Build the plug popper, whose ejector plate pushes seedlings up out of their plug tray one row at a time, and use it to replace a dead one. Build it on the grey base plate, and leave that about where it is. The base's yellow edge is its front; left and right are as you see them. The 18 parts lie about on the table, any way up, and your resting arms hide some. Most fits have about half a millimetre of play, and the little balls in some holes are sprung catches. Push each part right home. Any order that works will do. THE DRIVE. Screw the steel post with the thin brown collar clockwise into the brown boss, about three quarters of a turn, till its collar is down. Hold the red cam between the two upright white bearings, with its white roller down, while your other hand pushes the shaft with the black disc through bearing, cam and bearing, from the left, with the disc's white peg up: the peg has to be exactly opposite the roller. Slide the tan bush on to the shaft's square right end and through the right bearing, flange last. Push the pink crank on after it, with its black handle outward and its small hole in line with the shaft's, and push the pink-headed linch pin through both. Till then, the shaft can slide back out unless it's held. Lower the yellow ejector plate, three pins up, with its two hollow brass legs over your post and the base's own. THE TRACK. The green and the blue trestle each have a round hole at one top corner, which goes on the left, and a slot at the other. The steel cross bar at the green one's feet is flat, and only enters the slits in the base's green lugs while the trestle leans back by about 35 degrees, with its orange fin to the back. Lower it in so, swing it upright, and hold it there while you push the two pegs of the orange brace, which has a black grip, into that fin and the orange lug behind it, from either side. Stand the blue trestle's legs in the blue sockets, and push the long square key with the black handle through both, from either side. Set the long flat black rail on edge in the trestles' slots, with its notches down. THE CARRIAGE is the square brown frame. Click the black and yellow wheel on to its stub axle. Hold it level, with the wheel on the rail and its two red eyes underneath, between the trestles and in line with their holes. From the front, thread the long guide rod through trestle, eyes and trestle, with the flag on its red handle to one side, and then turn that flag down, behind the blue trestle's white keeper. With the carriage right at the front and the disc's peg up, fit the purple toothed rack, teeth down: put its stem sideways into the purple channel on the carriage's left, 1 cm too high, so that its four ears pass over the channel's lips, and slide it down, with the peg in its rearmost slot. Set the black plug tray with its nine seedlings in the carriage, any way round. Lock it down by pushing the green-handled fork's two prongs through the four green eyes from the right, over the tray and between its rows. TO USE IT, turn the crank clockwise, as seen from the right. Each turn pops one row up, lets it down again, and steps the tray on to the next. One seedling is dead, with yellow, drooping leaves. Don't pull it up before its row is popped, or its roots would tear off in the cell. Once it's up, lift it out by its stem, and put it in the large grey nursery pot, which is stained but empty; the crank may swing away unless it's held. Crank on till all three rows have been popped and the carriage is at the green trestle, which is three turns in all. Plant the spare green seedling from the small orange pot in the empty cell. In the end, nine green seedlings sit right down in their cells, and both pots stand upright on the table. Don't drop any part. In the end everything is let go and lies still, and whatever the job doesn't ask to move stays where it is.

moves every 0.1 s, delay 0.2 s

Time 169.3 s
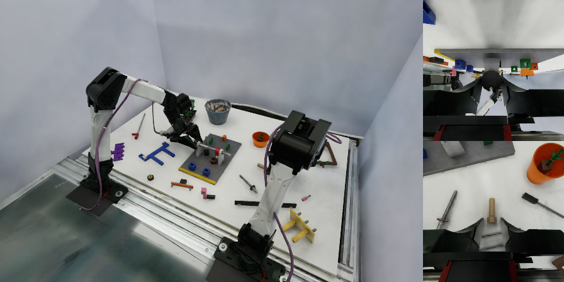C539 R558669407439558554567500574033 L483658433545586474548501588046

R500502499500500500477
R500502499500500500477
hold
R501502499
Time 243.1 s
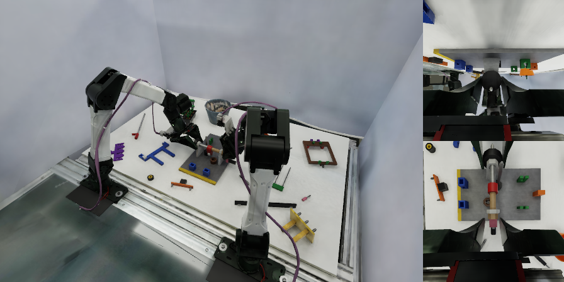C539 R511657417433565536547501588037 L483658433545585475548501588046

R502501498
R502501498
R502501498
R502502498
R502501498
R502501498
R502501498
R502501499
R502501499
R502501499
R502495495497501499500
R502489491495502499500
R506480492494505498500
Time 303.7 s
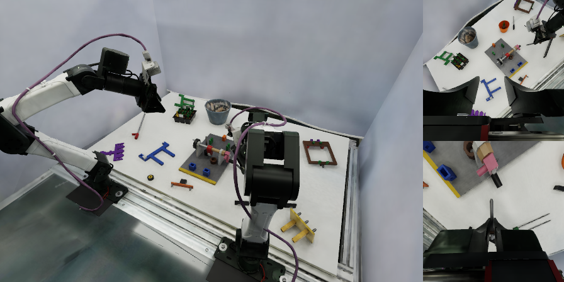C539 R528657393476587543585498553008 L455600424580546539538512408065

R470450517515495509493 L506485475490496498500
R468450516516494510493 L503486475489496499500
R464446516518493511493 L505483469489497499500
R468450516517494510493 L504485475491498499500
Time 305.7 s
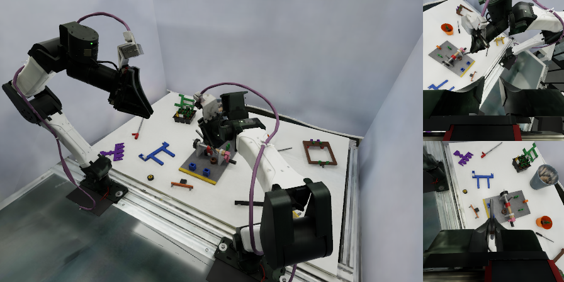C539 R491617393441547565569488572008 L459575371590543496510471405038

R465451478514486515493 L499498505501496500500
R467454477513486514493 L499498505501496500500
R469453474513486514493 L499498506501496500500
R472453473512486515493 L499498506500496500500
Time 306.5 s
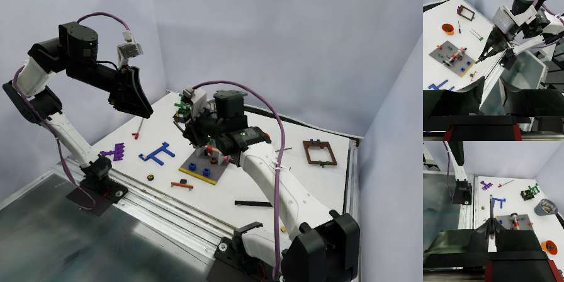C539 R476599380421522557555484582008 L459575371590543497511471405038

R487471481507491508493 L499498506500496500500
R488471481507492508493 L499498505500497500500
R490473484507493507493 L499498506501497500500
R490476486506493507493 L499498505501497500500
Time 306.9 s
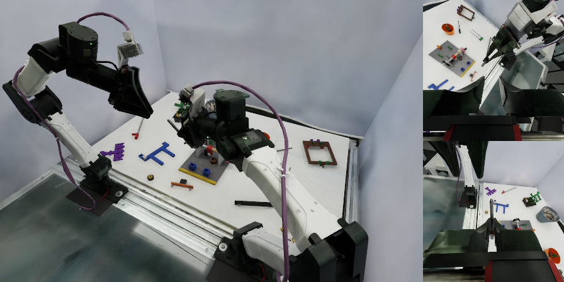C539 R473595375417516553551483584008 L459575371590543497511471405038

R491478489505494506493 L498498504500497500500
R492480490504494506493 L498498504500497500500
R493483494504496505493 L499499505500496500500
R494485499503498504493 L499498505500496500500
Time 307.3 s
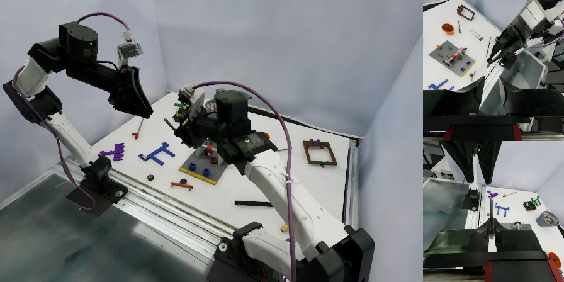C539 R472592372415513551548482586008 L459575371590543497511471405038

R495486500503498504493 L499499506501496500500
R495487501502499503493 L499498505501497500500
R495486501503499504493 L499498505501497500500
R495486501503499504493 L499499505500497500500
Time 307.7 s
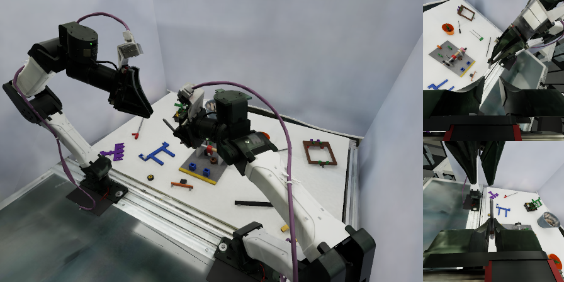C539 R472592371414512550548482586008 L459575371590543497511471405038

R496486500503498504493 L499499505500497500500
R496485500503498504493 L499498505500497500500
R496486500503498504493 L498499504
R496486500503499503493 L498498504
R496486501503499503493 L498498504
R496486501503499503493 L499498505500497500500
R496486500503499504493 L499499505500497500500
R496486500503499504493 L498498505500497500500
R496486500503499504493 L498499504
R496485500503499504493 L498498504
R496485500503499504493 L498498504
R497486500503499503493 L498498504500497500500
R498487500502499503493 L499499505500497500500
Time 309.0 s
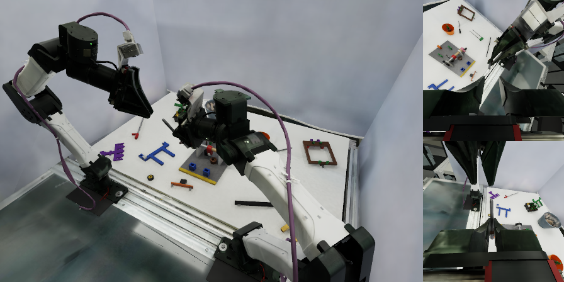C539 R471592371414512550547483586008 L459575371590543497511471405038

R498488500502499503493 L499499505500497500500
R498488500502499503493 L499499505501497500500
R498488500502499502493 L498498504
R498488500503499502493 L498498504
R498488500503499502493 L499499505500497500500
R498488500503499502493 L499499505500497500500
R498488500503499502493 L499498505500497500500
R498488500503499502493 L499498504500497500500
R498488500503499502493 L498499504
R498488500503499502493 L498499504
R499488499502499502493 L499499505500497500500
R499490499 L499499505501497500500
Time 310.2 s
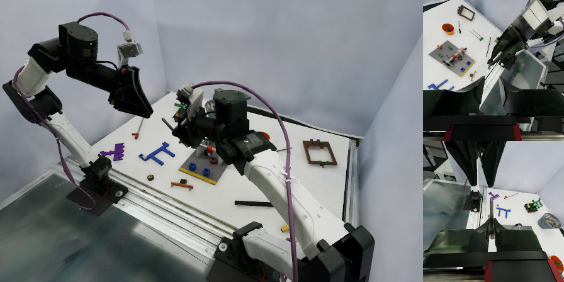C539 R471591372414511550547483586008 L459575371590543497511471405038

R499493499 L499498505500497500500
R499495499 L498499504500497500500
R500495499 L499499505500497500500
R500495499 L498499505500497500500
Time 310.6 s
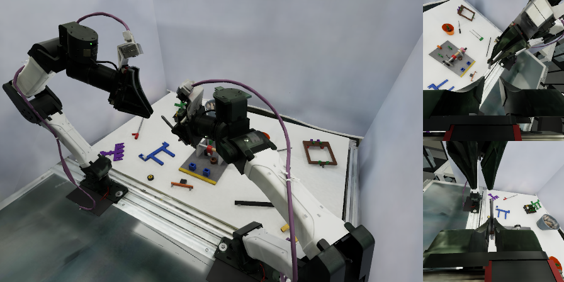C539 R471589372414510550548482586008 L459575371590543497511471405038

R500495498 L499499505500497500500
R500495498 L498499504
R500495498 L498498504
R500495498 L498499504
R500495498 L499499505500497500500
R500495499 L499499505500497500500
R500496499 L499499505500497500500
R500498499 L498498504
L498499504
L498499504
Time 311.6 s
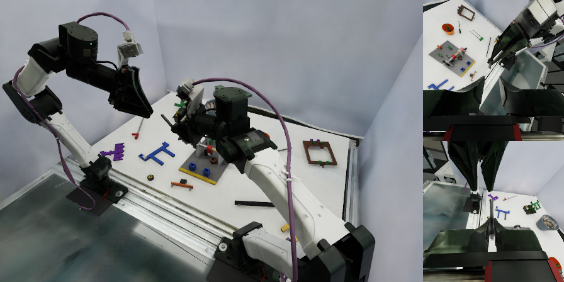C539 R471588372414509550548482586008 L459575371590543497511471405038

L499499504
L499499504
L498499505
L499499505501497500500
L499498505501497500500
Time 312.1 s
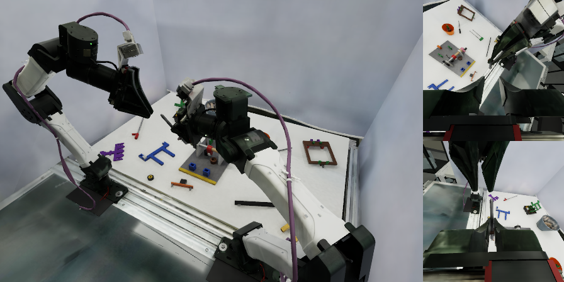C539 R470588372413509549547482586008 L459575371590543497511471405038

L499499504
L499498505500497500500
L499498505500497500500
L506499503
L512500501500498499500
L512500500
L516502501
L516504501
L514504502
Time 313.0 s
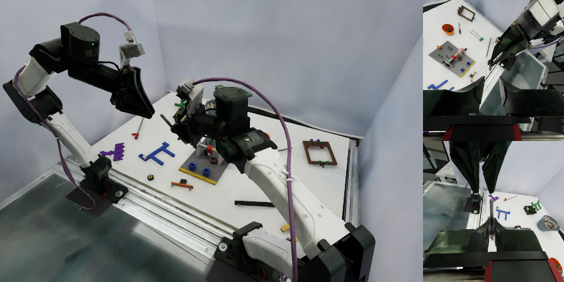C539 R470588371413508549547482586008 L461575371590543498511471405038

L514504501
L514503501
L513503501
L513505501
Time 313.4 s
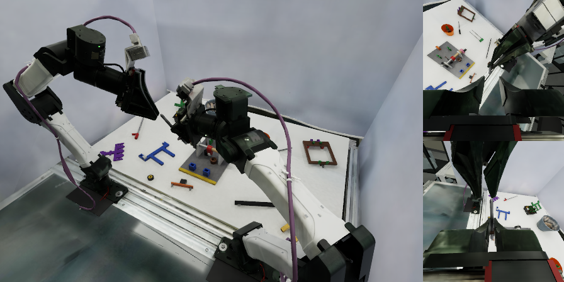C539 R470588371413508549547482586008 L464577371591542498512470405038

L512507502501499501500
L512508504
L510505503
L508503502
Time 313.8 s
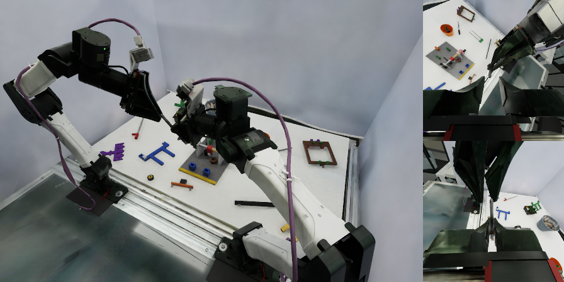C539 R470588371413508549547482586008 L466578371590543499513470405038

L506501501
L505501502
L505501502
L504501502
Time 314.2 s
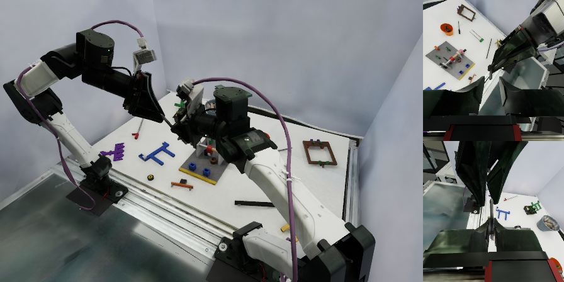C539 R470588371413508549547482586008 L467579371590543499513470405038

L504501502
L504501502
L504501502
L504501502
L504501502
L504501502
L503501502
L502501502
L501500502
L501500502
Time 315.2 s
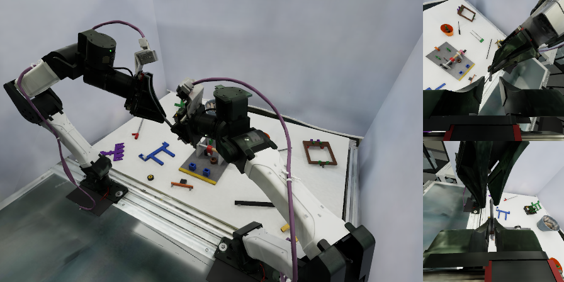C539 R470588371413508549547482586008 L468579371590543499513471405038

hold
L500500501501499500462
L501500501501499500462
L501500501501499500475
L501500500500500500493
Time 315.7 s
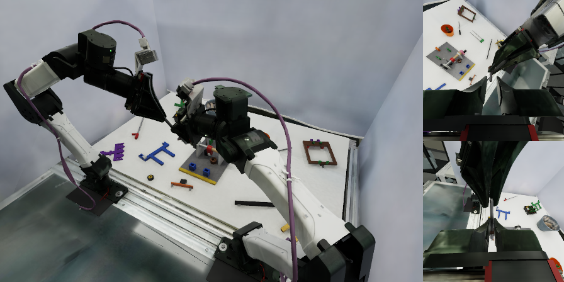C539 R470588371413509549547482586008 L468579372590543500513471405016

L501500500500500500493
L501500500500500500493
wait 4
R500500500500500500520
R500500500500500500520
R500500500500500500518
hold
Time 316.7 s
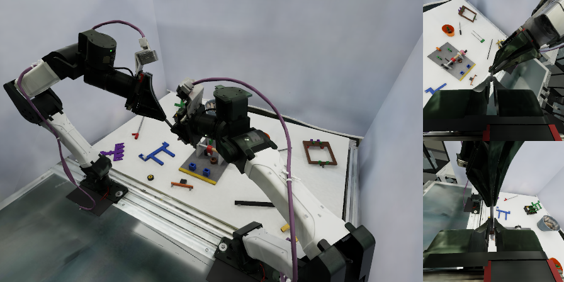C539 R470588371413509549547482587017 L468579372590543500514472405008

L498497500
L498497500
L498497500
L498497500
L498497500
L498497500
L498497500
L498497500
L498497500
L498498500
L499498500
hold
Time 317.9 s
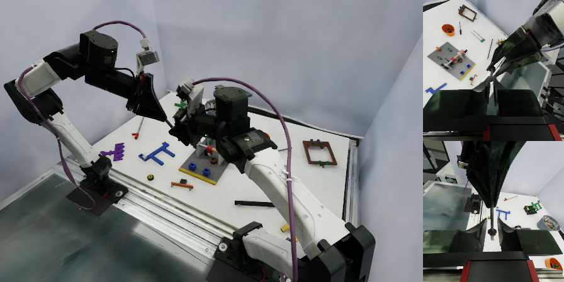C539 R470588371413509549547482587027 L468580372590544500514472405008

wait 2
R504500493499499499500
R508499486497498498500
R515495486498501497500 L499502500499498501493
R520491490500504496500 L498504501498497502493
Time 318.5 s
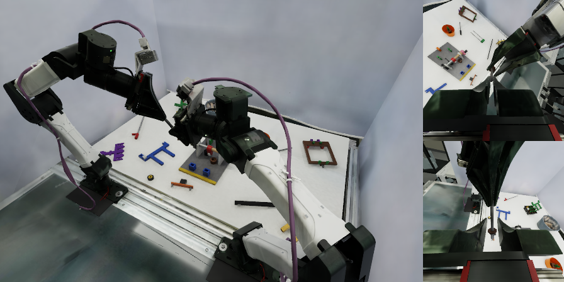C539 R471588371413509549547482587027 L468579372590543500514472405008

R523509497498509493517 L508510508497492507493
R525529503495512490517 L519517515496486511493
R522539506493512490513 L522518516497486512493
R523549508492513488500 L523523520498484513493
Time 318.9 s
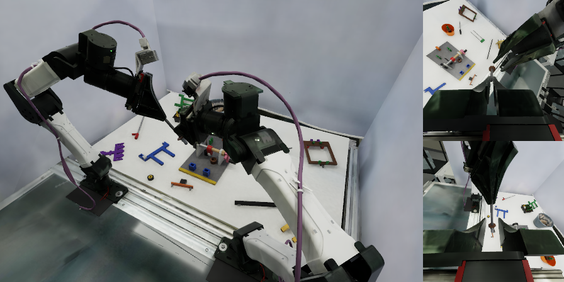C539 R476584368415509552550481585037 L469579372590544501516470406008

R523557507491513487500 L521529522498485514493
R523560506491512487500 L518524524498484513493
R525562505491513486500 L520525527498483513493
R527561504492513485500 L521529527498482514493
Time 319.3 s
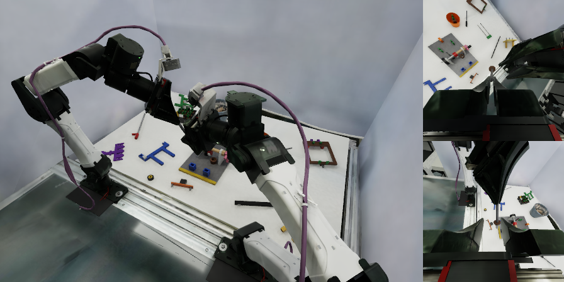C539 R481592367422517560557480580043 L477586377583555511531471409008

R526556502493512485500 L519531527498483514493
R527557500493512485500 L517533529499482514493
R529557499492511485500 L515533531499482514493
R528556498492511485500 L513531530499483513493
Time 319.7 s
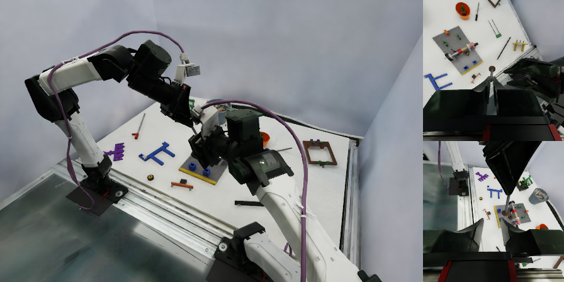C539 R488606367431528567563478575043 L486593383574564521546473416008

R526554497492509486500 L512533533499482513493
R522552495493507487500 L510535534499482514493
R519549494494506489500 L508533533499482513493
R513534496495504492500 L506535534500482514493
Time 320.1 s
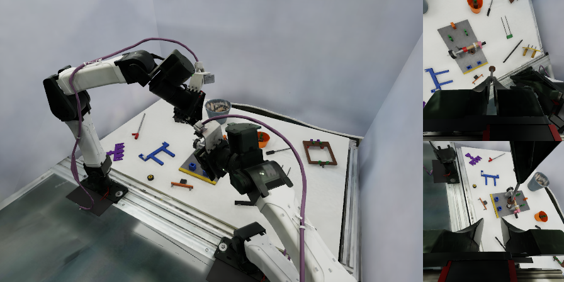C539 R494618367441539571567476570043 L492602391563572529561478424008

R507519499497502495500 L504536534500482514493
R501508501498500498500 L502536535500482514493
R500507502 L502537536500482514493
R501507502 L501537537500483513493
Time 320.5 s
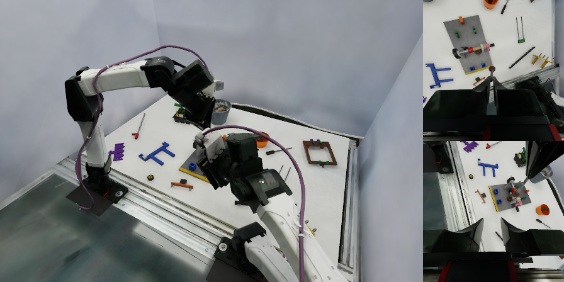C539 R497625365445543571568474568043 L498612400550579536573483434008

R501507502 L501536536500484513493
R502506502 L500534533501486511493
R501506501 L499529528501489509493
R501506501 L497525523501491508493
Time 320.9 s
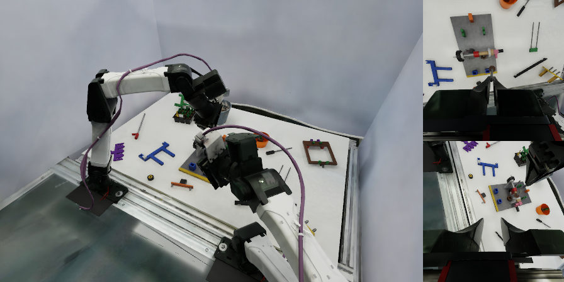C539 R497625365445544571569474568043 L502623409538583540583489445008

R501506501 L498519519502492506493
R501506501 L497517516502494505493
R501506501 L495516513502495505493
R501506501 L493515511502496505493
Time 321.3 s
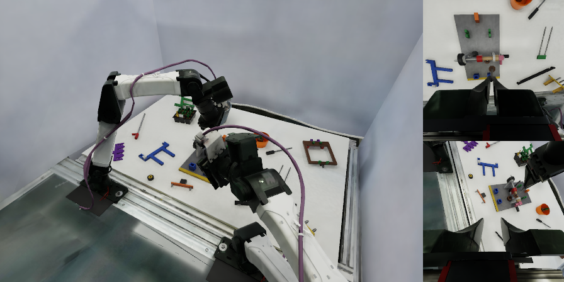C539 R498625365445544572569474568043 L503630415531585542586493450008

R501506501 L490517510501497507493
R501506501 L488520509501497508493
R501506501 L487522508501497509493
R501506501 L488522507501497509493
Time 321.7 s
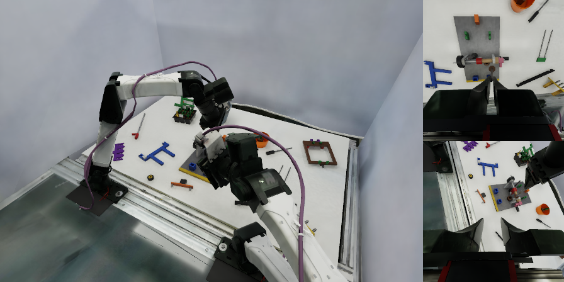C539 R498625365445544572569474568043 L504631416531585542587493451008

R501506501 L488519507501498508493
R500505501 L489516507502497508493
R500504500 L489514507502497507493
R499504500 L489512507502498507493
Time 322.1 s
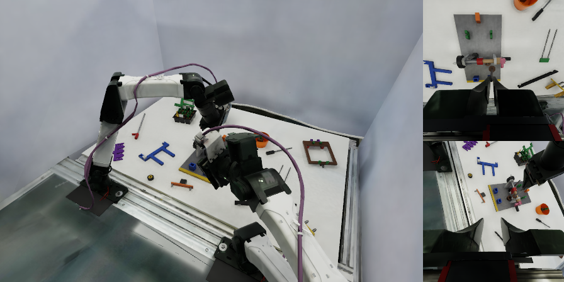C539 R498625366446544572568474568043 L504633416529586542587494452008

R499504500 L489512507502498507493
R499504500 L489512507502498507493
R499504500 L489512507502498507493
R500503500 L488512507502498507493
R499503500 L489512506501498507493
R499504500 L490509504501498506493
R499503499 L492506502501499505493
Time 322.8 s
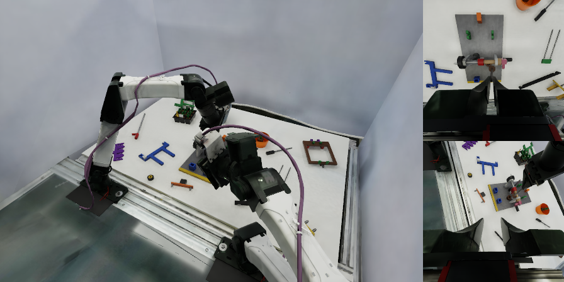C539 R498626366446545571568474568043 L503635417528586543588496452008

R499503499 L492504502501499504493
R499503499 L492503501500499504493
R500503500 L492504501500499504493
R500503500 L492504501500499504493
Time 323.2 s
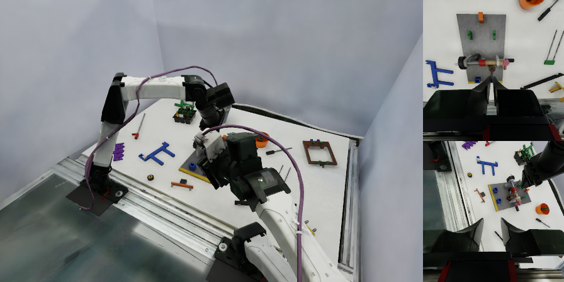C539 R498626366446545571568474568043 L503636418526586544588497453008

R500503500 L492504501500499504493
R499503499 L492504501500499504493
R499503499 L492504501500499504493
R499502499 L493503501500499503493
L495503501
L496502500
L498502500
L498502500
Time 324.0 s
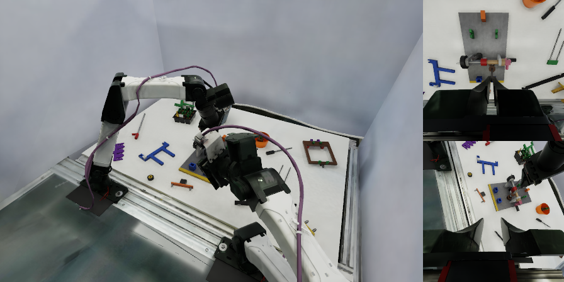C539 R498626366446545571568474568043 L501636418524587544588499453008

hold
hold
hold
hold
hold
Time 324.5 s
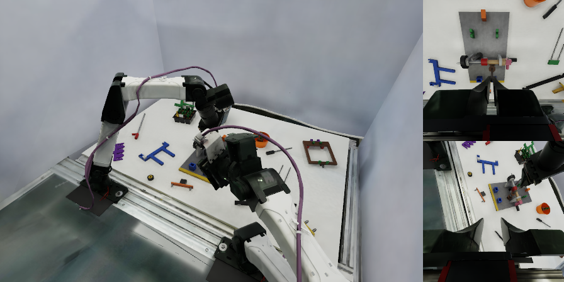C539 R498626366446545571568474568043 L501636418524587544588499453008

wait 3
L501500501
L503501503501501500493
L504502504
L505503505
L505504505
